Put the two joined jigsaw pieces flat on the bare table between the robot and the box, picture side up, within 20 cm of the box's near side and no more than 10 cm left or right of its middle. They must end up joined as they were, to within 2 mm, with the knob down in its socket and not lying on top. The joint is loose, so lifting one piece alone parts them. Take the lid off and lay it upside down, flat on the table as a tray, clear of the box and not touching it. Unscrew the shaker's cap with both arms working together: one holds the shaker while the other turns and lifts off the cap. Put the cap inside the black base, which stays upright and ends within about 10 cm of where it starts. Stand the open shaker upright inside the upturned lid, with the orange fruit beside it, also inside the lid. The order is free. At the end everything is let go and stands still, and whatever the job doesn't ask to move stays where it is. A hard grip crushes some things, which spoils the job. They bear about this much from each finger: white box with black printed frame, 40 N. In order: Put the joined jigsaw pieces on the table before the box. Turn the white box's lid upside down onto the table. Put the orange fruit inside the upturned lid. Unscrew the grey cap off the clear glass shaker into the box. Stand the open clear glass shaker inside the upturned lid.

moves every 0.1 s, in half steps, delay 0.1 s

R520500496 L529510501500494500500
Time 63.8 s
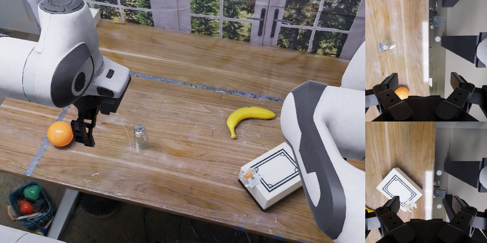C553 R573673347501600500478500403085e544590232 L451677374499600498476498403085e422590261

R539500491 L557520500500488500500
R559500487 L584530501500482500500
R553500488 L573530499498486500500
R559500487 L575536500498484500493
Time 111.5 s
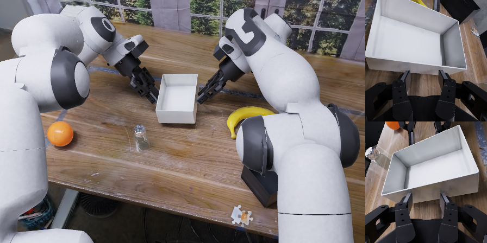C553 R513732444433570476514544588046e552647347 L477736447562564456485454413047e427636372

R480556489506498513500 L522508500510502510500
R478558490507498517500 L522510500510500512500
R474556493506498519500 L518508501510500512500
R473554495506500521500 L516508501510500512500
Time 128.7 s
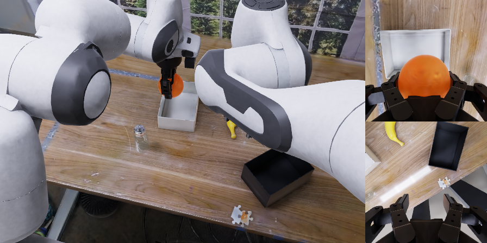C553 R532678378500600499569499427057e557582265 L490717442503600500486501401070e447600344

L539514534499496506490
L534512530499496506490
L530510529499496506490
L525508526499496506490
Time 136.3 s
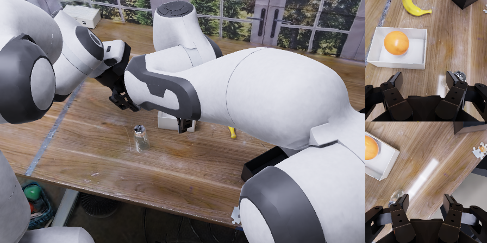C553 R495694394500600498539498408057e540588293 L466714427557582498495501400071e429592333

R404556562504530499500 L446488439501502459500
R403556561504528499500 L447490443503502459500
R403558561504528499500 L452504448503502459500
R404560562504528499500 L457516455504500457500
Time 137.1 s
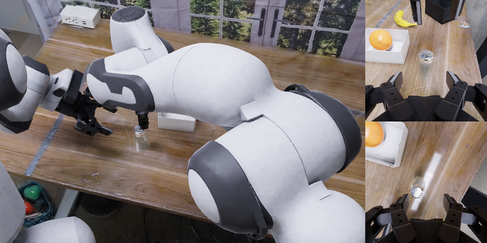C553 R472707405500600498516498401057e527599310 L449721410581558495496498400071e417594336

R458572534504522501500 L508544509506500464500
R471548528504514501500 L514534520506500468500
R480528524504510501500 L519522525507498470500
R483514519504508501500 L519516527507498472500
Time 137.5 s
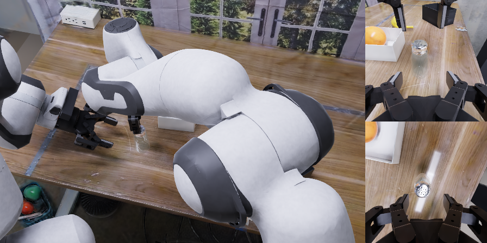C553 R467715408501600497508497400057e523605315 L449730407588547494496497400071e411602345

R485510517504508501500 L519512525507498474500
R488512512504506501500 L515510524508498476500
R490516510504506501500 L513506524508498478500
R490516510 L513504524508498478500
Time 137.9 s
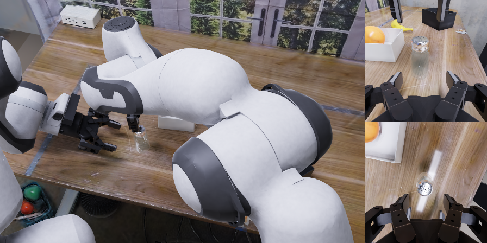C553 R467715409501600498507498400057e523605316 L451735407591541494495496400071e408607349

R491514508 L513502524508496478500
R493508505 L513502524508496478500
R496502503 L510496523509496482500
L508490523509496484500
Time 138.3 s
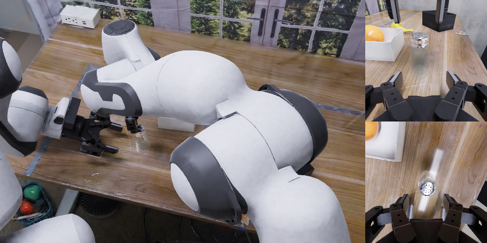C553 R465718410500600499505499400057e522606317 L452738407593537494495496400071e406610352

R502496500 L508484523510496486500
R504496499 L509480525510496486500
R504496499 L508480523510498488500
R504498499 L508480523510498488500
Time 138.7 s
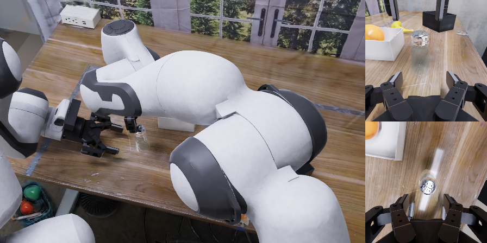C553 R465717410500600499505499400057e522607317 L452738408593535494495496400071e406612353

R504498499 L506486519506498491500
R504498497 L502492512505498493500
R504498497 L501498506
R504498497
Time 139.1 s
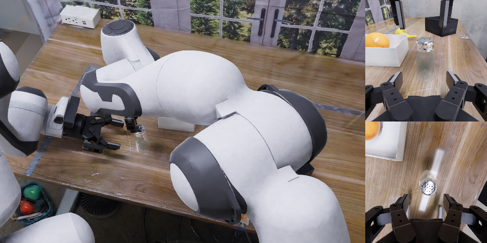C553 R465717410500600500505500400057e522607317 L453736410595531496496500400071e404612353

R504498497
R504498497
R504498497
R504498497
R504498497
R506506497 L509502502498516500500
R510516498 L517502505498532502500
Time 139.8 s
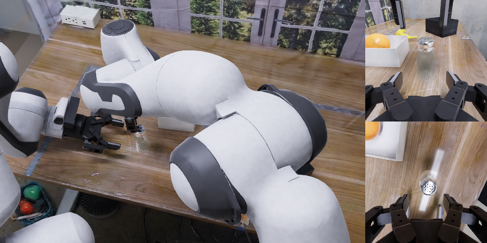C553 R465717410500600500505500400057e522607317 L453736411595530496496501400071e404613354

R512528498 L526508507498548502500
R513536495 L530514511497556505500
R509544496 L533518512495558505500
R504548499 L533522512495556505500
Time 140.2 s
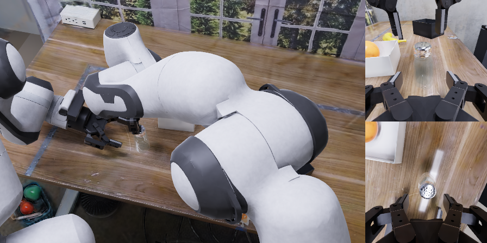C553 R467719410500600499505499400057e522607317 L457735411593530478476502403071e406617357

R502552498 L539528501494540503500
R502556498 L543532490494524503500
R502544498 L549536479494512503500
R500532500 L551534468495508505500
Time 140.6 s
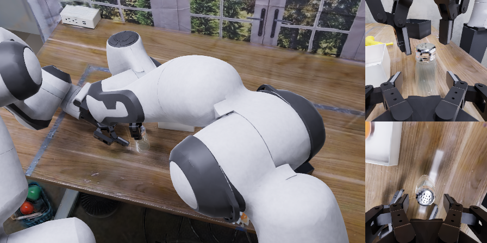C553 R468725409500600499505499400057e522608318 L464737412587529461458502409071e409623363

R498520502 L534526477497504507500
R499512504 L519520484499502508500
R499510504 L506512491499500508500
R499510504 L499510494499500508500
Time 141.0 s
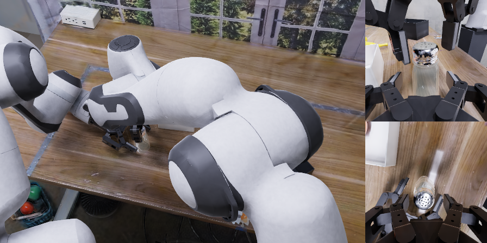C553 R468727408500600499505499400057e521608318 L469740409586528458456501410071e411625364

R499510504 L499508494499500508500
R501510504 L499508494499500508500
R500508502498498500460 L499506494499500506460
R500504502498498500460 L501504494499500506460
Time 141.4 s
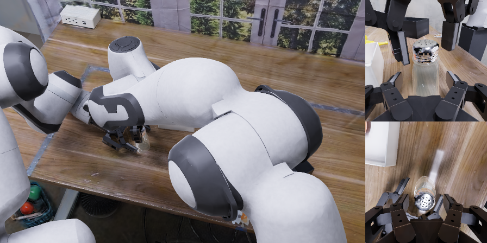C553 R468728408500600500505500400055e521609319 L469741409586529459456501410070e411625364

R498500502500498500462 L501500494499502504460
R496498503500498500472 L499496496501502504467
R496496503500498500482 L497496496500502502476
R496498501500500500485 L498496498500502500483
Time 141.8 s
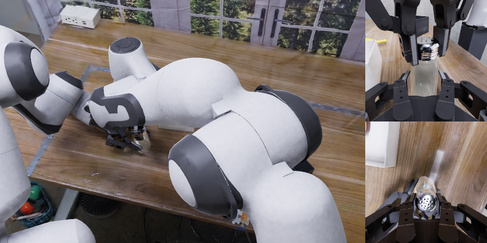C553 R468728409500600500506500400031e521609319 L469741408585531458456500410042e411625364

R498498502500502500485 L498496500500500500483
R498498502500504500485 L498496500500500500484
L498496498
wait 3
R502500500498460500490
R502500500498414500490
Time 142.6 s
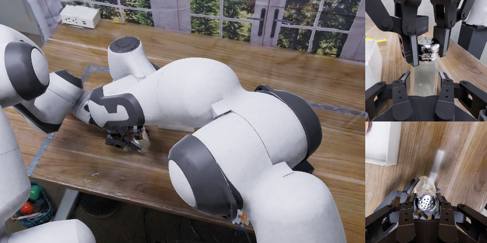C553 R467728409500600500507500400031e522609319 L469741408585532458456499410041e412624364

R502500500498374500490
R504500501500354500490
R504500501500346500490 L504498499
R504500501500344500490 L504498499
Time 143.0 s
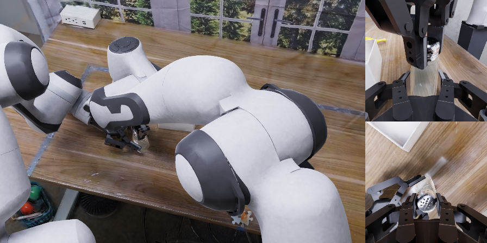C553 R467728408500600500558500418031e524609321 L469741408585532458456499410041e412624364

R505500503500342500490 L504498499
R505500503500342500490 L504498499
R503500504500340500490 L504498499
R503500504498340502490 L504498499
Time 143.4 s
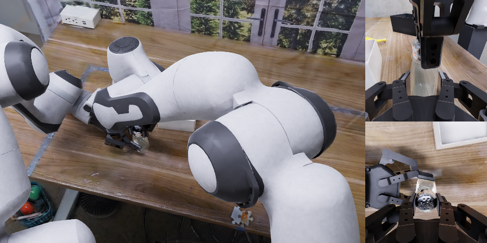C553 R467728408500600499598500480031e528609323 L469741408585532458456499410041e412624364

R501504504498340502490 L504498499
R501508504498340502490 L504498499
R499512504500384500490 L504498499
R497514505500428500490
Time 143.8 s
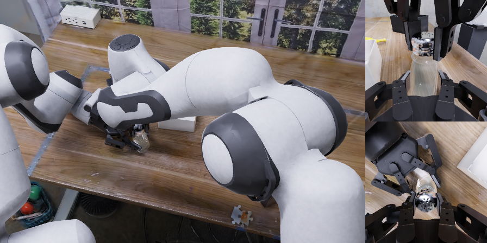C553 R468726408500600499586500551031e533609325 L469741408585532458456499410041e412624364

R498508500500460500490
R500502498500476500490
R500492498498482500490
R502482498498486500490
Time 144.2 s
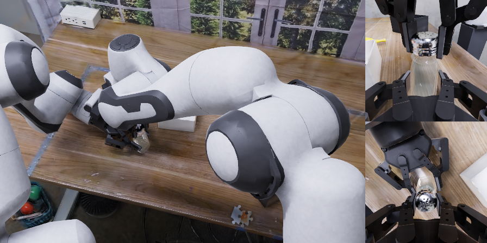C553 R468726408500600499575500566031e534610325 L469741408585532458456499410041e412624364

R502472498500486500490
R500464498500488500490
R500464500502488502490 L499504504
R498460502502488502490 L497506505
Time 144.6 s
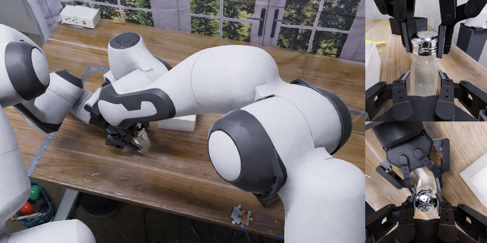C553 R468725408500600498574501567031e535609325 L470740408585530457455499411041e412624364

R496460503502488502490 L497508505
R496460503500488502490 L496508503
R494460503500490502490 L496508503
R496462503500490500490 L496508503
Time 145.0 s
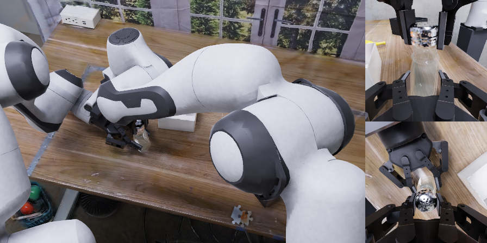C553 R468722409500600500574500567031e535608324 L470740408585530457455500411041e412624364

R501470496498490500490 L496508503
R504478489496490499490 L495506505
R505484485496490499490 L495504505
R505486483496490499490 L497502505
